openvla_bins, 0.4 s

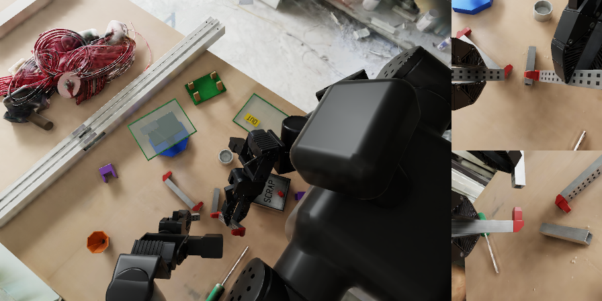R 15 193 805, -28 84 47, 91 8 41, 18. L -114 197 820, 9 -5 99, -2 100 5, 18. Camera 964, 0 -27 -96

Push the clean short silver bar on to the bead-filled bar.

128 128 128 128 128 128 0 138 127 130 127 126 139 0
